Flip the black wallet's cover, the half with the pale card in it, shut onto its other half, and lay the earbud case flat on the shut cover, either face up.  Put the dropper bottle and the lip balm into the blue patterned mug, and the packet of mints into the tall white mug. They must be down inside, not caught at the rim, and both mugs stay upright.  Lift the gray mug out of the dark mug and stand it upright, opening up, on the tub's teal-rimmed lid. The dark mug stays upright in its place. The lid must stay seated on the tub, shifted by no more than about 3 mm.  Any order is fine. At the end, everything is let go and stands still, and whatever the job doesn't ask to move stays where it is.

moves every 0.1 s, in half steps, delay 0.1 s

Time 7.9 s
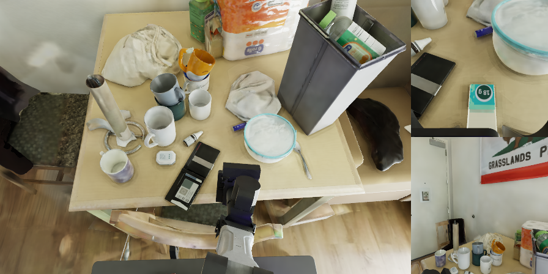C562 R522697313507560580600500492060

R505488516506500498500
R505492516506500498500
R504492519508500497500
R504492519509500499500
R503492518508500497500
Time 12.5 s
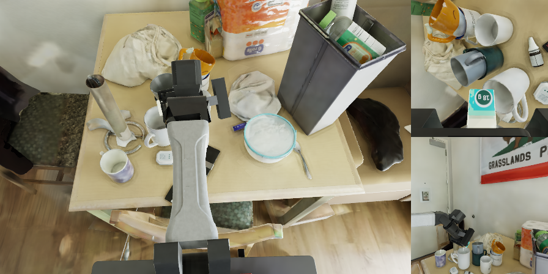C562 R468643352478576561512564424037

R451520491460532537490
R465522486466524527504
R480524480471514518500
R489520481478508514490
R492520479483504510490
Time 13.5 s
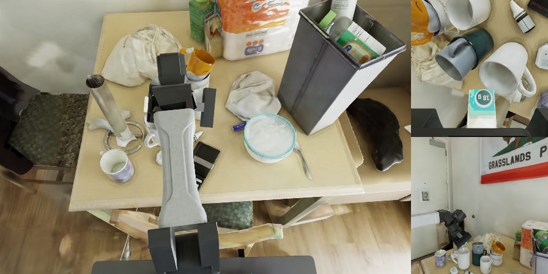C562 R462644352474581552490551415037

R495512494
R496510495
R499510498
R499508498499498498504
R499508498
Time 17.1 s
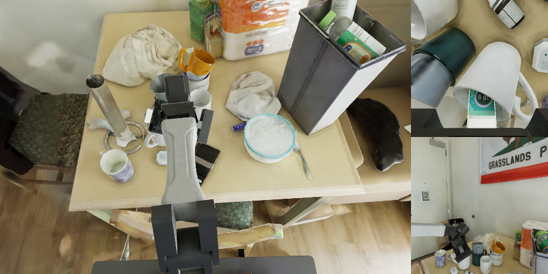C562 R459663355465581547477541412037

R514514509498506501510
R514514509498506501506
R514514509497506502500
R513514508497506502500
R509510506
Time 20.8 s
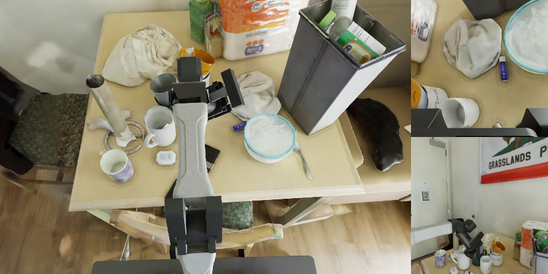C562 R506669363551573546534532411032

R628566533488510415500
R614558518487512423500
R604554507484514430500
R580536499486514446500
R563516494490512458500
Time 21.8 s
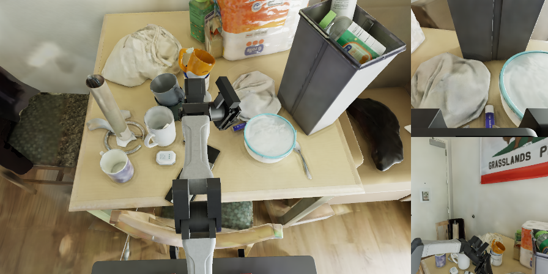C562 R526684368582544537539506408032

R519500492496504491500
R515500494497504492500
R514502495496502495500
R506504495
R502506496
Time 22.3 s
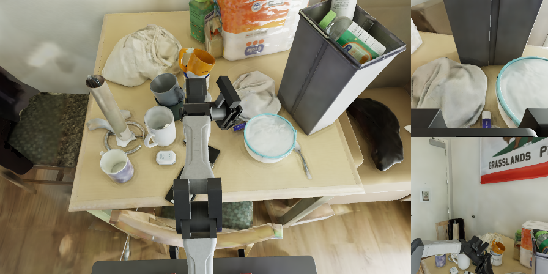C562 R528683367584541535537503407032

R499506498
R497506500
R497506500
R497504500
R497504500
R497504500
R497504500
R497504500
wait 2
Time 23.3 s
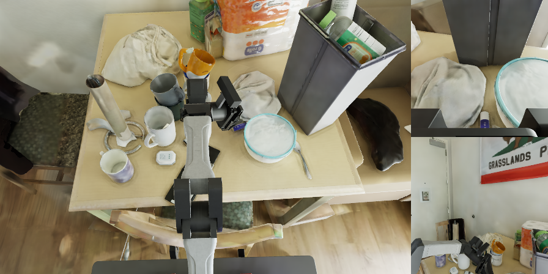C562 R528685367584541535537502407032

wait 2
R492520496503498500500
R488538494503496498500
R487532492503494498500
R491488509513496498500
R490462524518496502500
R489470523518494504500
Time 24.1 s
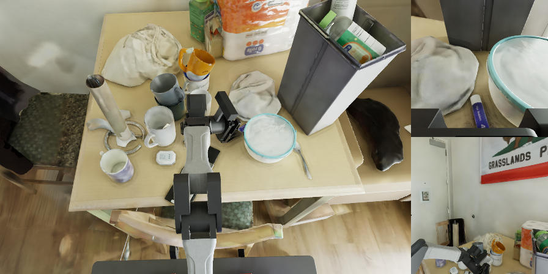C562 R528697362586540533537496407032

R490476520514494505500
R490480517512494506500
R489486515509494506500
R491490514509494506500
R488494514507494507500
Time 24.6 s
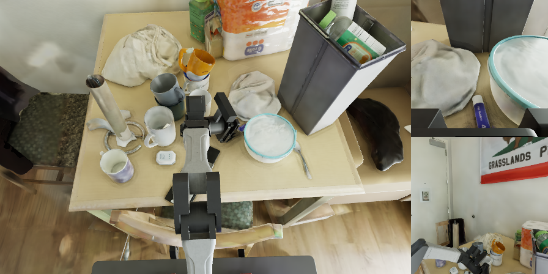C562 R528697363587537534537499407032

R488500514506494508500
R488498514506492508500
R488498514506492508500
R488498514504492509500
R488498514505492511500
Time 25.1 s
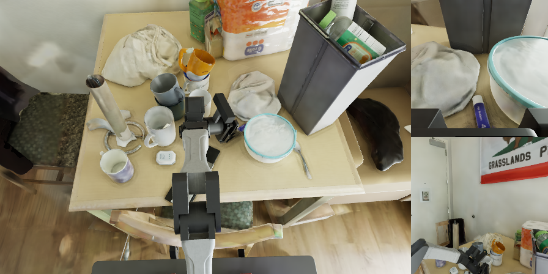C562 R528697363587536534536499407032

R488498514504492512500
R488498514504492512500
R488498514504492512500
R488498514503492510500
R488498514503492510475
R488498514503492510475
R488488511503494510487
R490476510501494509494
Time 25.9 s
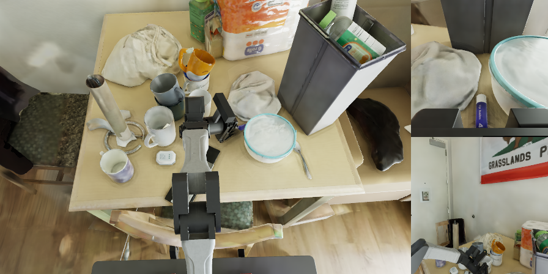C562 R528697363587536535537500407014

R489448513501494509495
R489418515504494509495
R467386509506490515490
R450356499510490517490
R426332479516490525490
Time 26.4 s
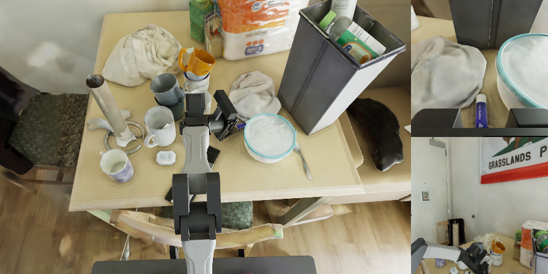C562 R524692363580547538543501410014

R408316465519490530490
R395326443519492536490
R394352426514492537490
R402388405505496538490
R408410394501498539490
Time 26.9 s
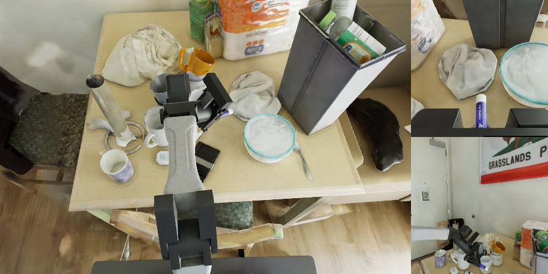C562 R505667356564559550549519415014

R406422390499500543490
R400424389498500546490
R389428398498502548490
R381436401498506551490
R374452411494510554490
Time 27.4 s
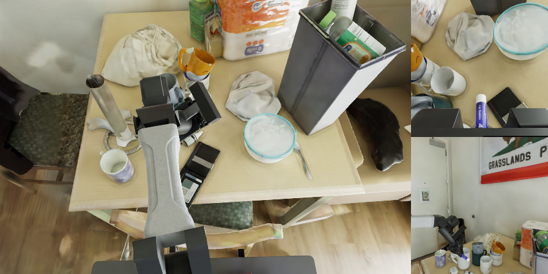C562 R484657339541576550544531416014

R369464414488512555490
R366474427485514555490
R362470439484518553490
R360468456483522552490
R356482468481524548490
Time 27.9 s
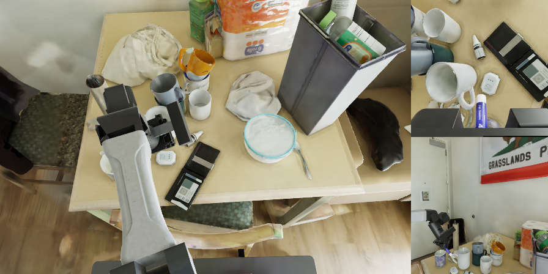C562 R452654326509591539526536410014

R376506469475524540490
R394520463470522534490
R431512469476520522490
R456498480486518515490
R480486492495514506490
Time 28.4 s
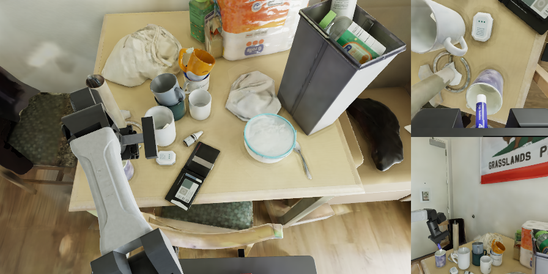C562 R434658320493597524513525404014

R494484499500510500490
R501486504503508498490
R505490504504506495490
R505490504503504493490
R505490504503504493490
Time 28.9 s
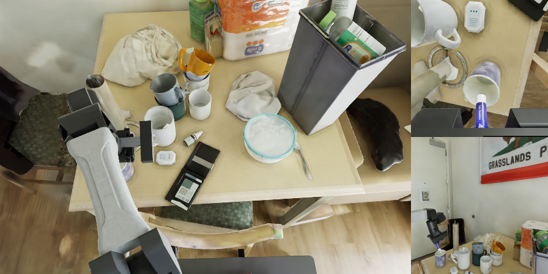C562 R432657320491597523509523403014

R506492505505504494490
R507498503503502493490
R510500503503502493490
R510500503501502494490
R506498505
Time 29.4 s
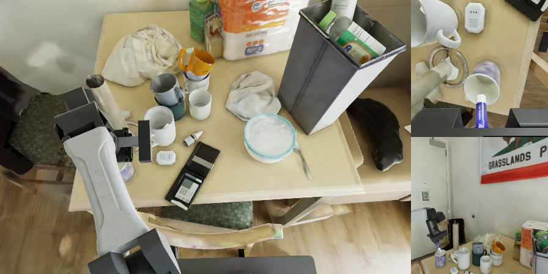C562 R432656320493597523509524403014

R504498505
hold
hold
hold
hold
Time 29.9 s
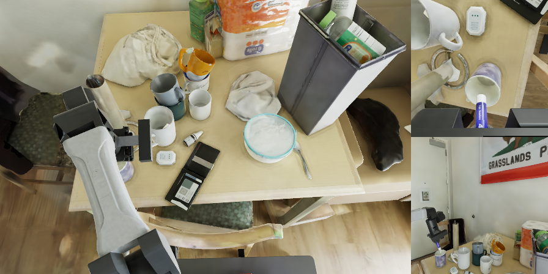C562 R433656320494597524508524403014

hold
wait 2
R484514519504498505490
R470528537506494505490
R470548537506494505490
R475560533507496507490
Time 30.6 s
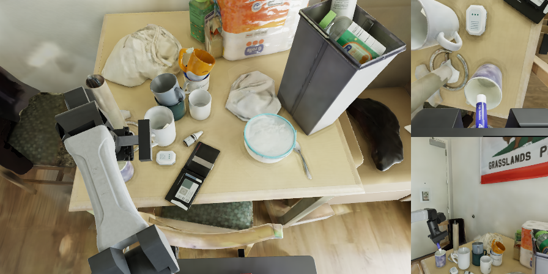C562 R431662324494597524508524403014

R485562521507496507490
R492562516506496505490
R490536517510496507490
R486518522513496511490
R487512519511496509490
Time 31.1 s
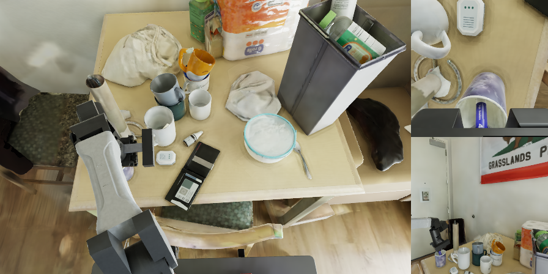C562 R431675324495597522509522403014

R488510514510496507490
R490508510507496507490
R492510506506496505490
R492512503506496505490
R492514503506496505490
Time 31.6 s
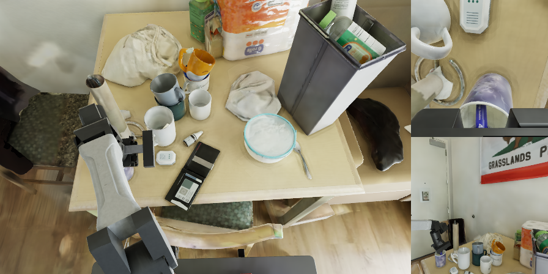C562 R430679326494597524508525403014

R494514502505496504490
R492506503506496505490
R491500504506496505490
R493500500504496505490
R493496500504496505514
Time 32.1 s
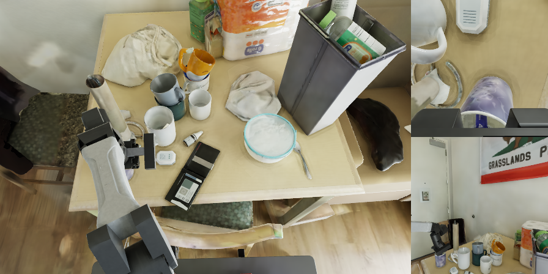C562 R430681326494597525508525404014

R496496501504496505510
R494496499504496505509
R494496499504496505495
R494494499502496503500
R494488499502496503500
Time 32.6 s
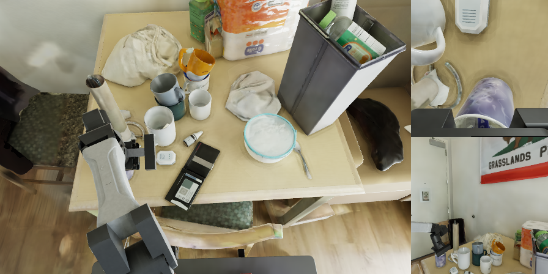C562 R430682326493597525509525404022

R493484500504496505500
R494486499
R497486500
R499484498
R500484500
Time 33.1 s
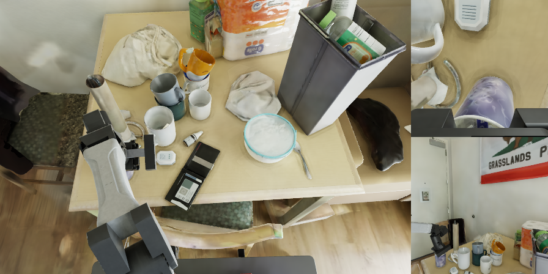C562 R429682326491596525510526404022

R501486502
R501496502
hold
R502506499
R502506499
